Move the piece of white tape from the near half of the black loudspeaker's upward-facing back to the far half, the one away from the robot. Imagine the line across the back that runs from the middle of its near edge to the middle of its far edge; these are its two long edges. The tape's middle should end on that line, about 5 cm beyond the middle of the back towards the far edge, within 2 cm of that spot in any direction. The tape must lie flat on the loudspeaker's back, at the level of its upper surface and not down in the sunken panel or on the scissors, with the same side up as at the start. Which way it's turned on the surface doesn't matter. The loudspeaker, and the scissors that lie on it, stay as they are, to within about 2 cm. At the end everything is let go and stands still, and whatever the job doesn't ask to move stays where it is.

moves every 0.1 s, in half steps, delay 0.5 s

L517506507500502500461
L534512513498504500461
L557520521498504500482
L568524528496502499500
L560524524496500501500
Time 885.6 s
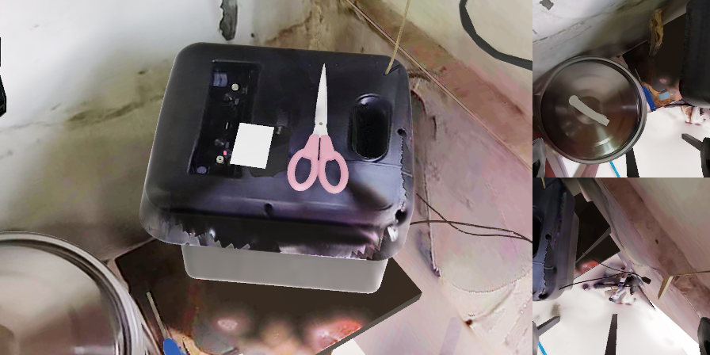C555 R570611350499588548600501500098 L433612349499588548600500503098

L558526526496498501500
L562528529498498502500
L566530529496498501500
L566532527496498501500
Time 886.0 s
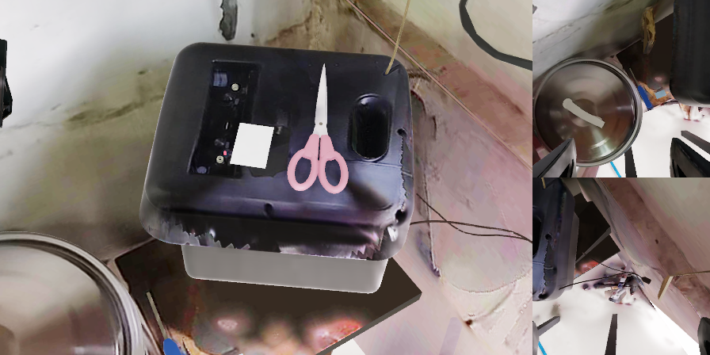C555 R570611350499588548600501500098 L442615351502588547600499496060

L566534529496498501500
L564532527
L566536527496498501500
L566536527496498501500
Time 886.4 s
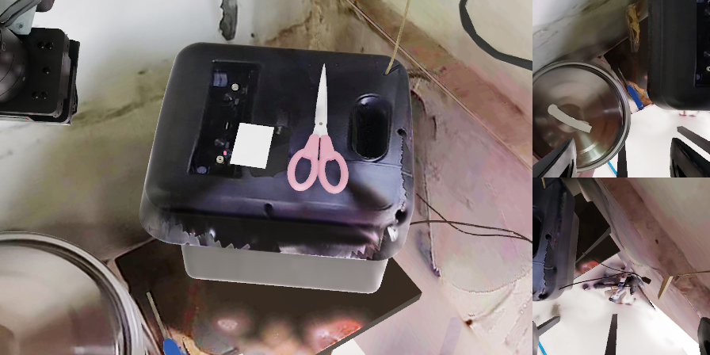C555 R570611350499588548600501500098 L454620356504590544600500492060

L566536529498500502500
L566538529498500500500
L566538527498502500500
L564538525
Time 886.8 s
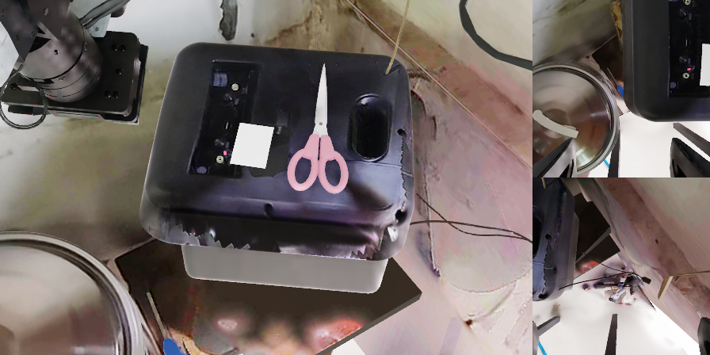C555 R570611350499588548600501500098 L465625360505591542599500489060

L566542527498502502500
L564542527498502502500
L560538526500502500500
L544518523
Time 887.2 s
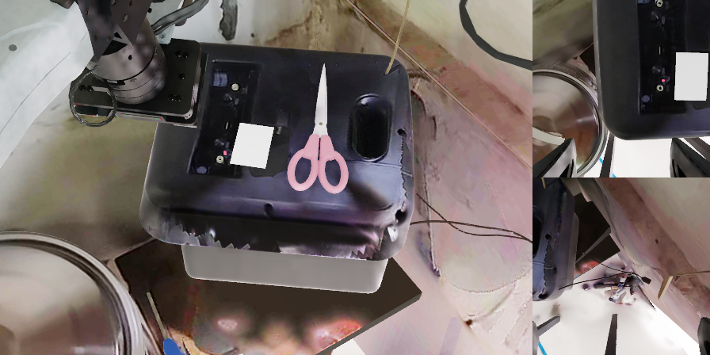C555 R570611350499588548600501500098 L478633365506592538599499485060

L537510520
L533508521504498499500
L533512519
L529510518
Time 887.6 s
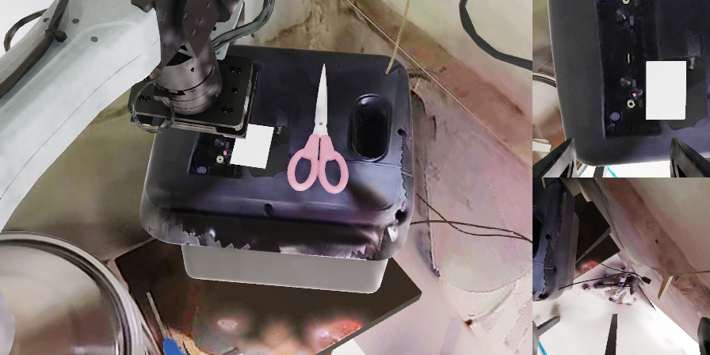C555 R570611350499588548600501500098 L488643368506594534598500482060

L527500520507498497500
L519494516507498497500
L520496514506498499500
L520496514506498499500
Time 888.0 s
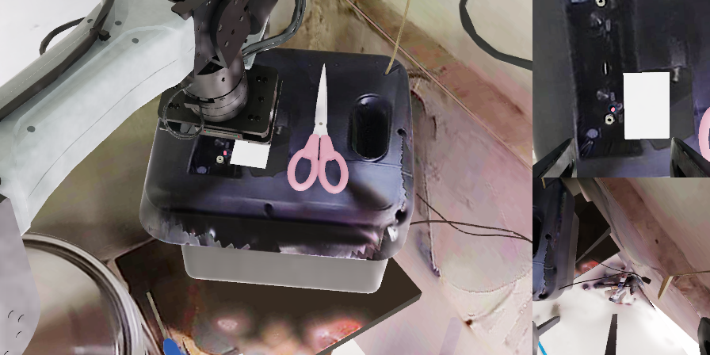C555 R570611350499588548600501500098 L492647370506594533598500481060

L522500514506498499500
L521500516506498499500
L518498514506498499500
L514494511
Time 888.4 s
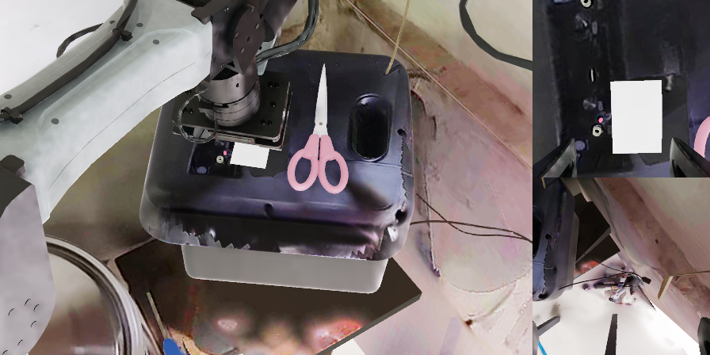C555 R570611350499588548600501500098 L494649371507594533598500481060

L512492511506498499500
L510492510
L510492510
L511492508
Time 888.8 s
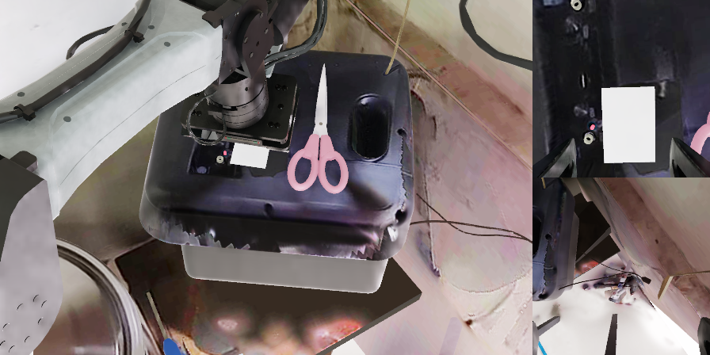C555 R570611350499588548600501500098 L496651371506594533598500481060

L511492508
L510492510
L510492510
L510492510
L508490510
L508490510
L508490510
L509490508
L509490508
L507490507
L507490507
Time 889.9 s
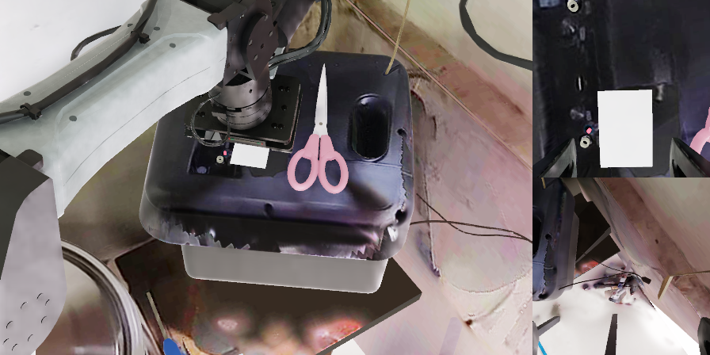C555 R570611350499588548600501500098 L497651372506594534598500481060

L507490507
L507490507
L507490507
L507490507
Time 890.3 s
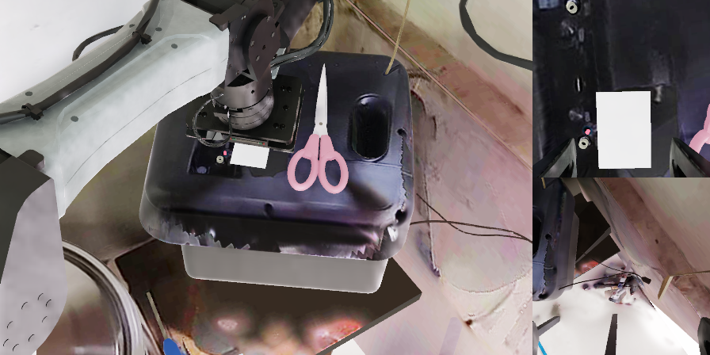C555 R570611350499588548600501500098 L497651372506594534598501481060

L505492505
L502496502
L500498502
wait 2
L500510502
L498522502
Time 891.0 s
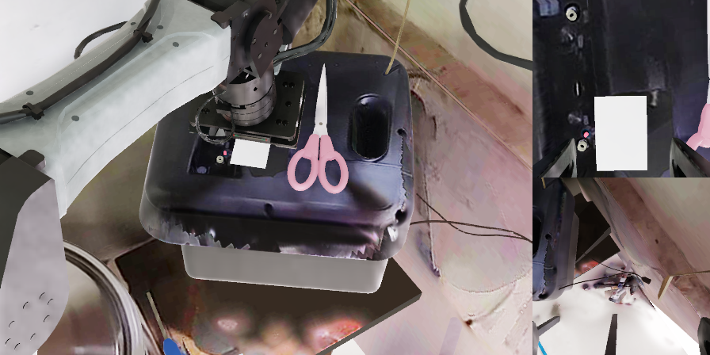C555 R570611350499588548600501500098 L498650372506593536598500482060

L494532499
L487542491493500503500
L486544487491500504500
L486544487491500504500
L486544487491500504500
L487546485491500504500
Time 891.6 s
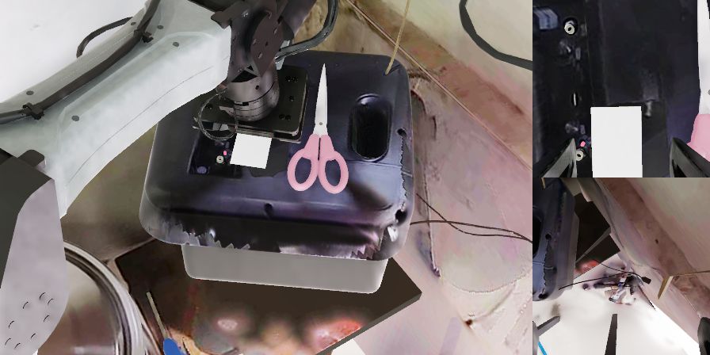C555 R570611350499588548600501500098 L499650375509592539598499482060

L486540487493500503500
L486538487493500505500
L485538485491500504500
L486536487493500505500
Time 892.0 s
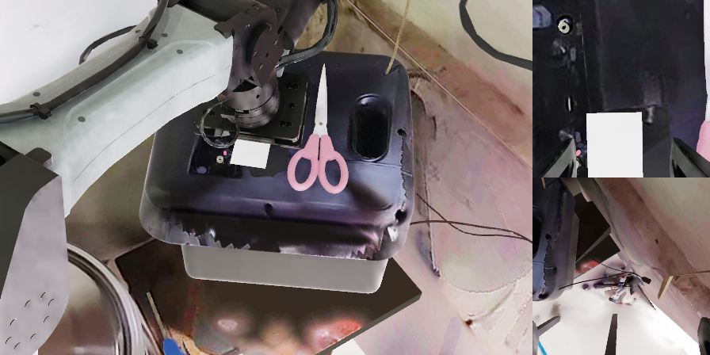C555 R570611350499588548600501500098 L499653375508592539598499482060

L486536487493500505500
L485536485491500504500
L485536485491500504500
L485536483491500504500
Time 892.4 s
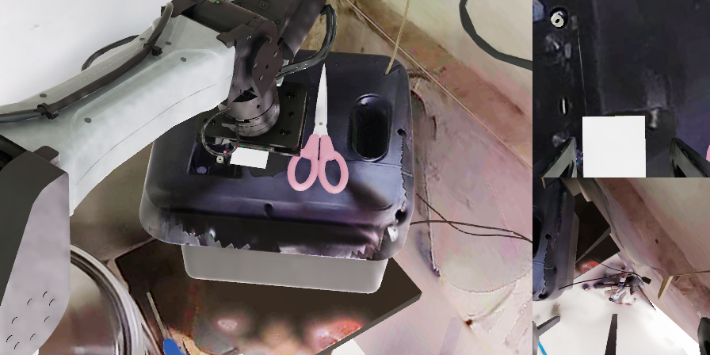C555 R570611350499588548600501500098 L499655375508592539598499482060

L485536483491500504495
L485536483491500504495
L483536484491500506495
L481536484491500506495
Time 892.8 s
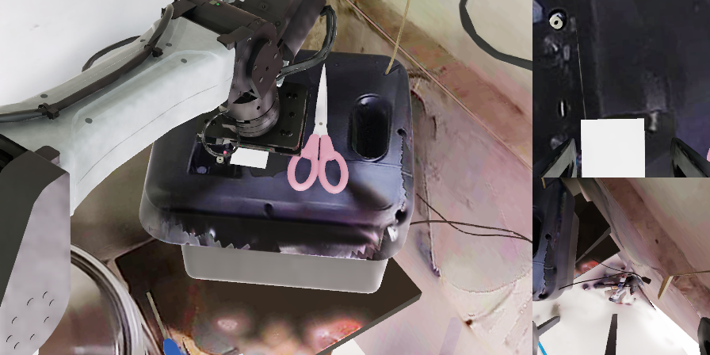C555 R570611350499588548600501500098 L499656375509592539598499482060

L479536484491500506495
L479536484490500508495
L477536483490500508495
L479536484490500508495
L479536482490500508495
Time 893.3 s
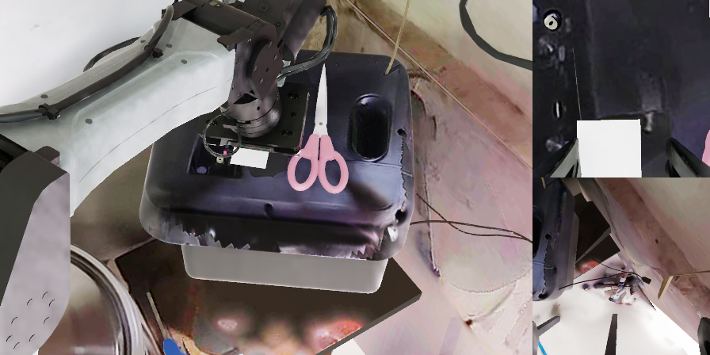C555 R570611350499588548600501500098 L500656375510591539598497481053

L481536482491500506495
L481536482491500506495
L481536482491502506495
L483536482489502506495
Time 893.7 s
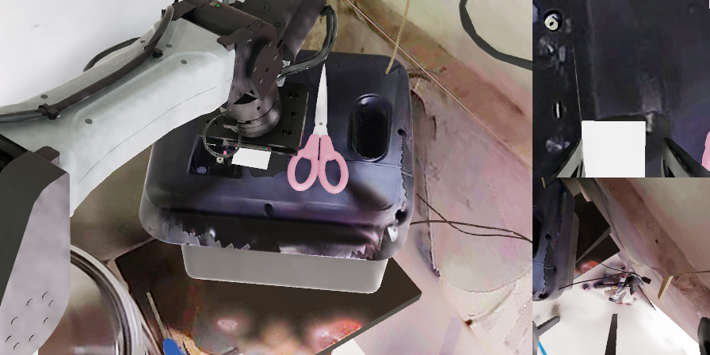C555 R570611350499588548600501500098 L500656375510591540598497482049

L483536480489502506495
L485536481489502506495
L485536481489502506495
L485536481489504506495
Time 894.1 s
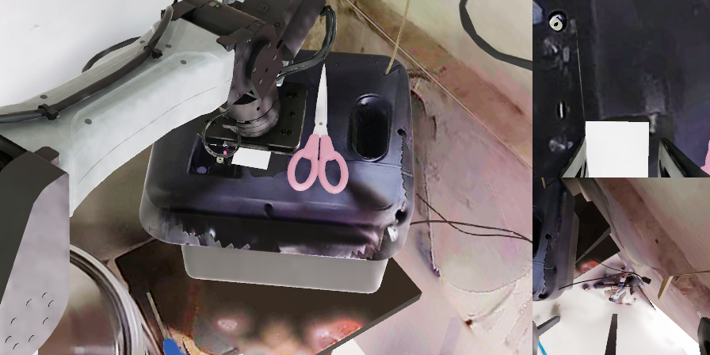C555 R570611350499588548600501500098 L500656375509591540598498482045

L488536479489504504495
L488538479489504504495
L488538479489504504495
L488536479487504504495
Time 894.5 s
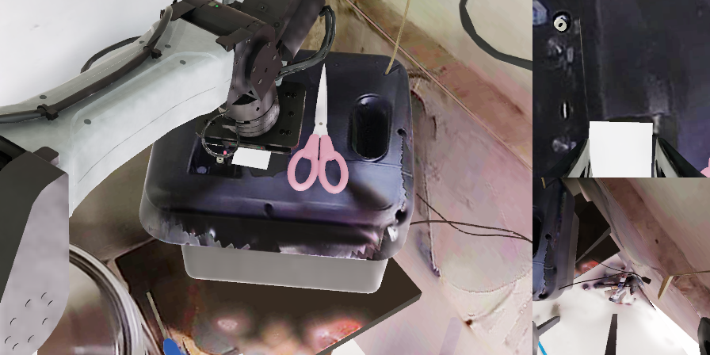C555 R570611350499588548600501500098 L499656376508591541599499483041

L488538479487504504509
L488536479487504504500
L488536479489504506500
L487536481489504506500
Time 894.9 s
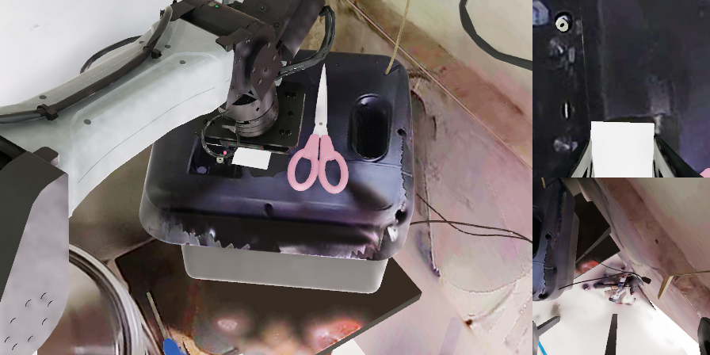C555 R570611350499588548600501500098 L499656376508591541599499483039

L488536479489504506500
L488536479487504504500
L488536479487504504500
L488536479487504504500
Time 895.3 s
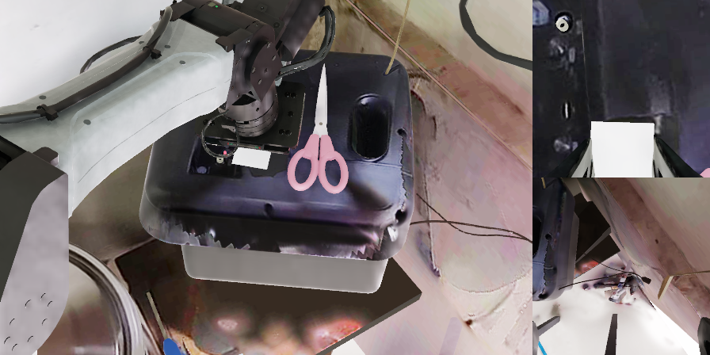C555 R570611350499588548600501500098 L499656376508591541599499483038

L488516479489504504500
L487496481489504506500
L487478481489504504500
L494462491494504501500
L504458509
L506462520
L514476544
L521488561494506499500
L516498554496504499500
L511510555496504499500
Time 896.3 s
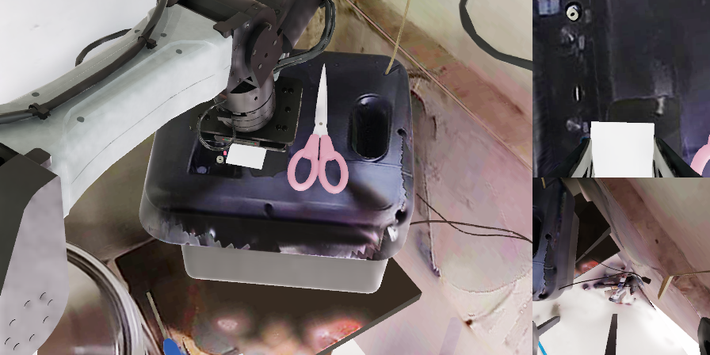C555 R570611350499588548600501500098 L498650374506593538599501483038

L510512555496504499500
L511514559496504499500
L501516537494504501500
L498518528494504499500
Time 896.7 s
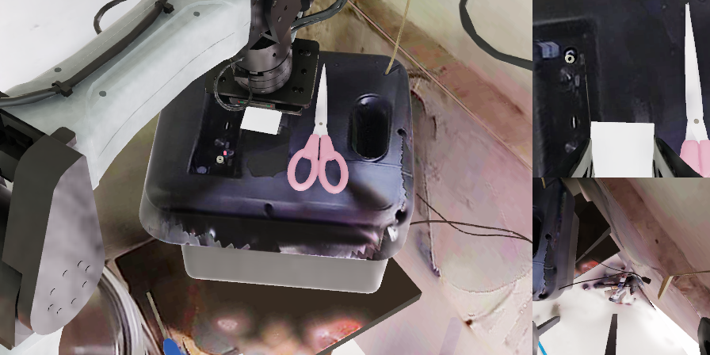C555 R570611350499588548600501500098 L502646381506592538598501483038

L498518522496504499500
L497520524496504499500
L496524520494504499500
L495522517494504499500
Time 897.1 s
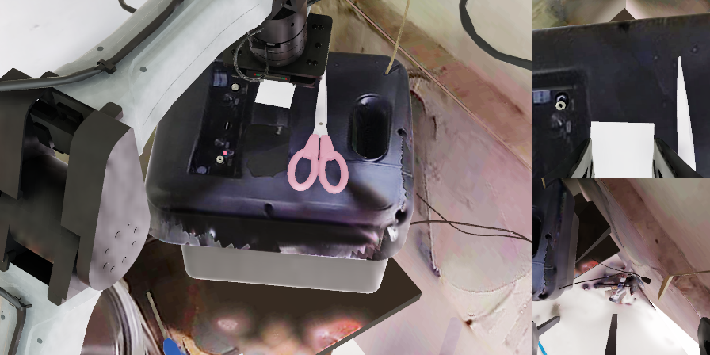C555 R570611350499588548600501500098 L506648392506592538598501482038

L492514511494504499500
L491514506
L489516504
L489522504
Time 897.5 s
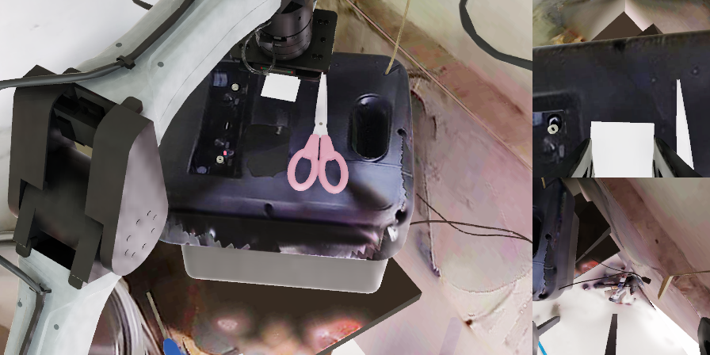C555 R570611350499588548600501500098 L507651395506592538598501482038

L489526504
L488528500494502501500
L485530495491502502500
L485530493489502502500
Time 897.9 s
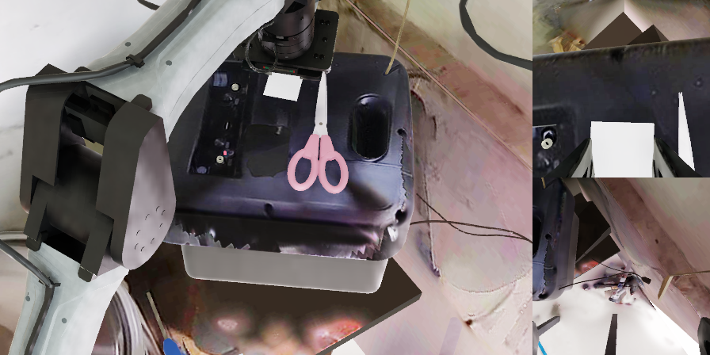C555 R570611350499588548600501500098 L508652397506592538598501481038

L485526493489502502500
L485526493491502502500
L485524493491502502500
L485524493491502502500
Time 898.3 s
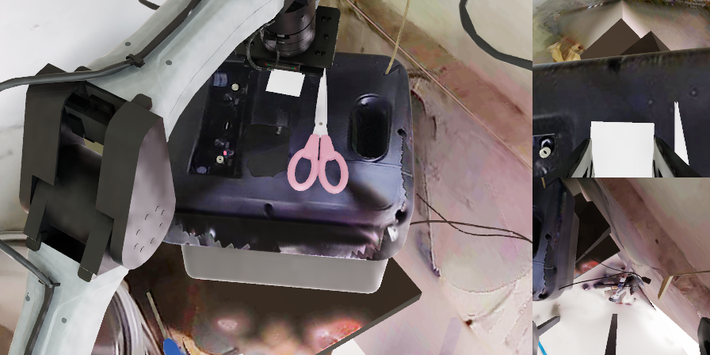C555 R570611350499588548600501500098 L508652398507592540598500481038

L485524493491502502500
L485524493491502502500
L485524493491502502500
L485524493489502502500
L485524493490502500500
L487520493492502500500
L489520494492502500500
L491516494494502501500
L491516494494502501500
L491516494494502501500
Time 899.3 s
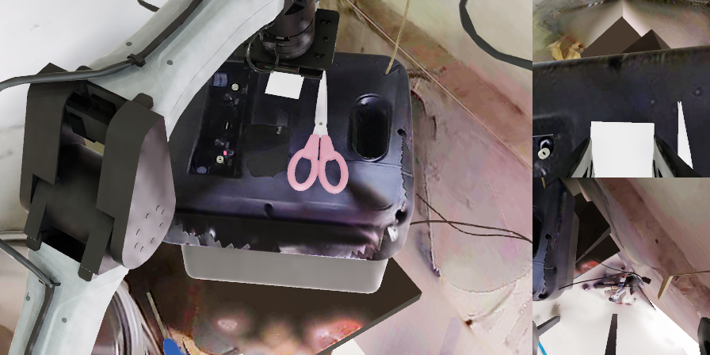C555 R570611350499588548600501500098 L508653398507592539598500482038

L491514494494502501500
L491514494494502501500
L491514494494502501500
L491514494494502501500
L491514494494502501500
L491512496
L493508496
L496504497
L498504498
L498502498
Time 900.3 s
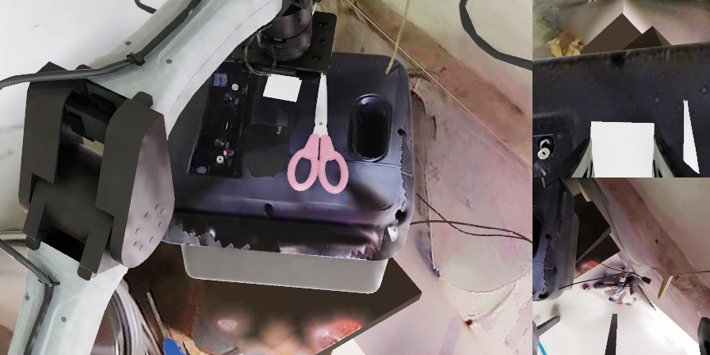C555 R570611350499588548600501500098 L508654398507592537598500481038

L498502498
L498502498500500502514
L498502498500500502510
L498502498
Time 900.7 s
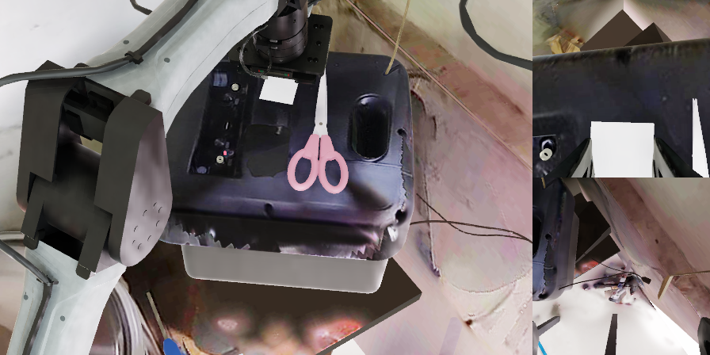C555 R570611350499588548600501500098 L507655398507593536598500481038

L498502498
L498504498
L498502498
L500484498
L500468498
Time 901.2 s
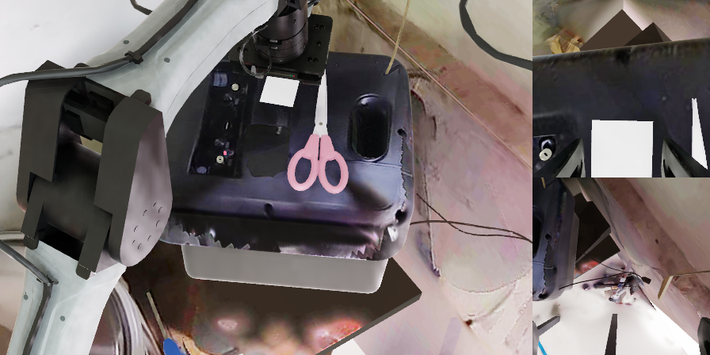C555 R570611350499588548600501500098 L507655398507593536598500481049

L498452502507500497500
L495442505513502494500
L475426493520502494500
L455404481526500493500
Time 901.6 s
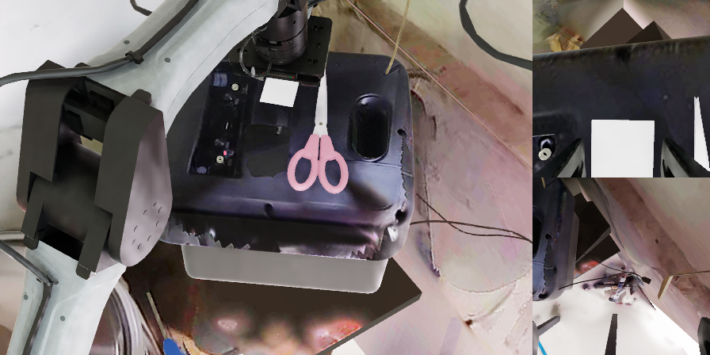C555 R570611350499588548600501500098 L506655397506594535598500481049

L433384468530500492500
L424380462530500492500
L433406466522500494500
L452434476515500497500
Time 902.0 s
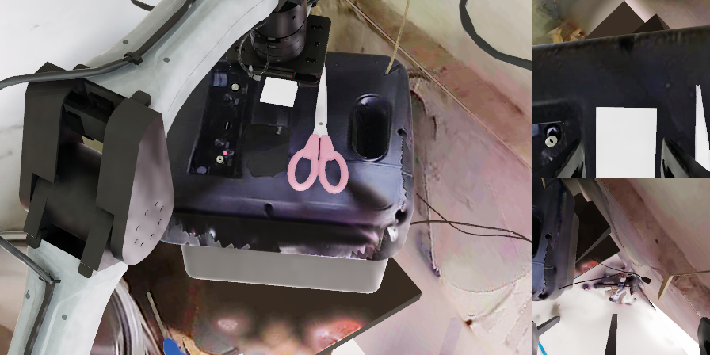C555 R570611350499588548600501500098 L505654396506594534598501480049

L471458484509502498500
L478466487506502499500
L480460488509502498500
L486458489509500496500
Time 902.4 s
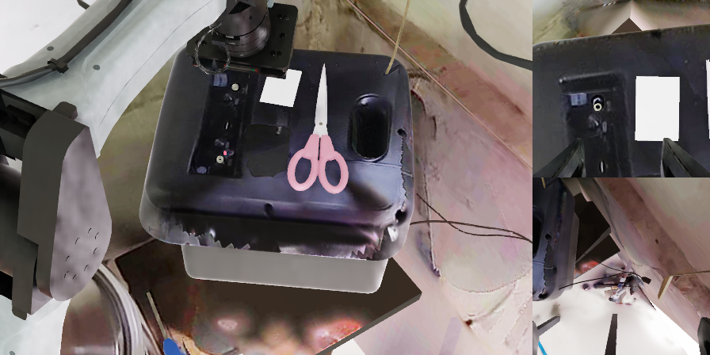C555 R570611350499588548600501500098 L496642391509590543598500481049

L486456487509500496500
L484458487509500496500
L482460486507500495500
L484458487507500495500
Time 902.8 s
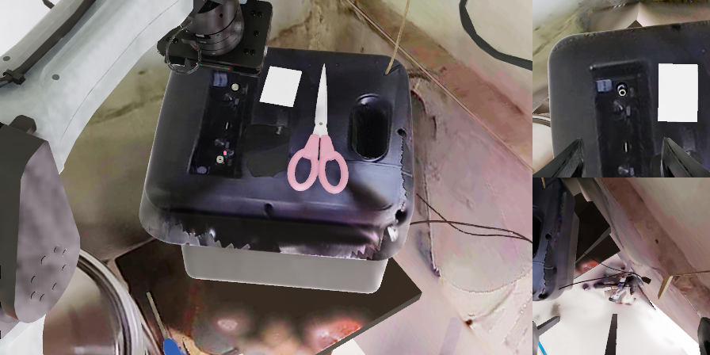C555 R570611350499588548600501500098 L490640389508589544598501481049

L490460488507502495500
L494464491509502496500
L496466491509502496500
L495466493507500495500
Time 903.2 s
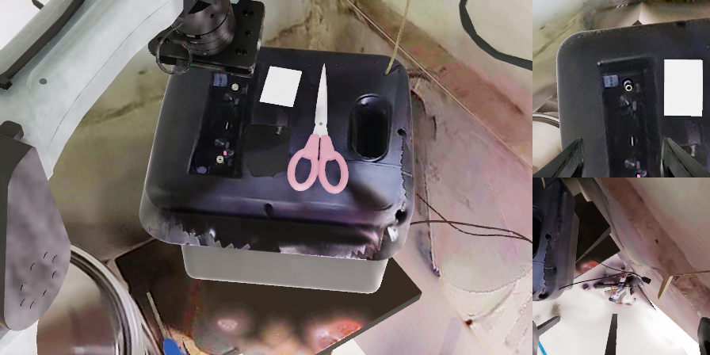C555 R570611350499588548600501500098 L488638388508589545598501481049

L497464495509500496500
L496464497509500496500
L496464497509500496500
L497464495509500496500
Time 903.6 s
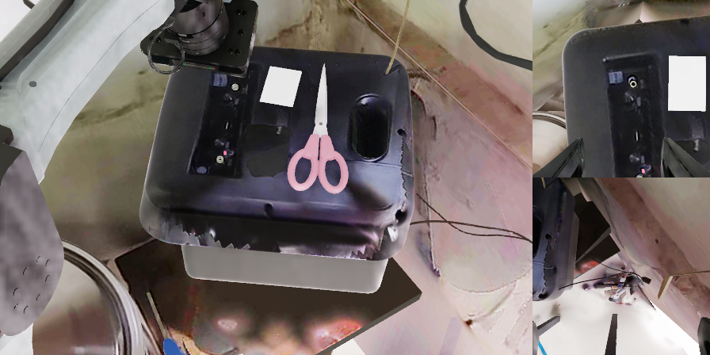C555 R570611350499588548600501500098 L487638387508589545598501480049

L497464495509500496500
L496464497509500496500
L496464497509500496500
L496464497509500496500
L497464495509500496500
L496464497509500496500
L498468498509500496500
L498474498507500495500
L498474498507500497500
L498476498507500497500
L498476498507500497500
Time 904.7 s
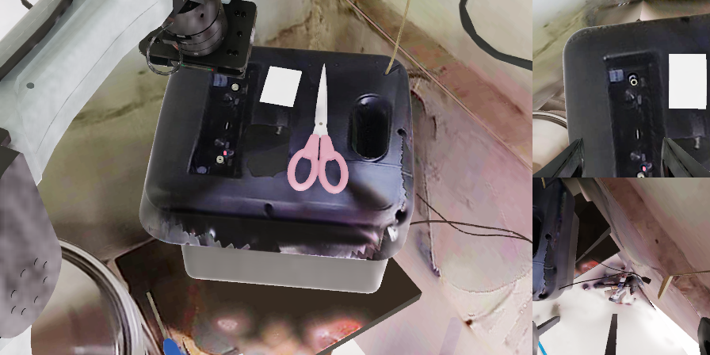C555 R570611350499588548600501500098 L487637387508589545598501480049

L498476498507500497500
L498476498507500497500
L498476498507500497500
L498478498505500497500
L500488500
L502496502
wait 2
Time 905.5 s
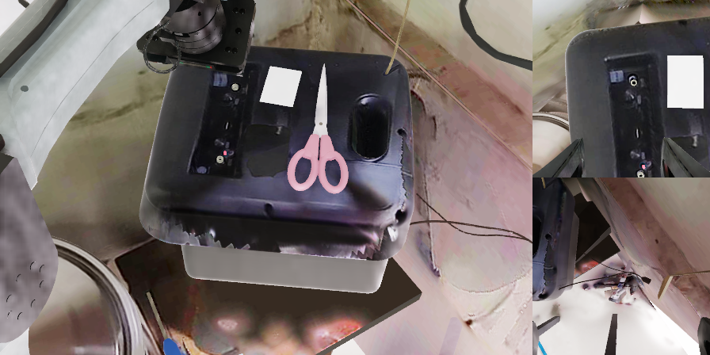C555 R570611350499588548600501500098 L487635386509588547598501480049

hold
hold
hold
hold
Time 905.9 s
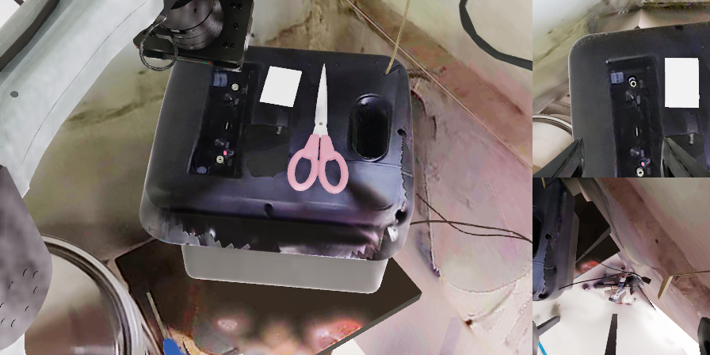C555 R570611350499588548600501500098 L487634386510587548598500480049

hold
hold
hold
hold
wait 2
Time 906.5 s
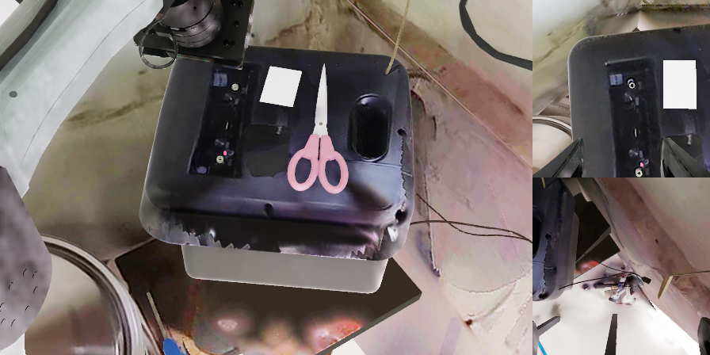C555 R570611350499588548600501500098 L487633386510587548598500480049

done
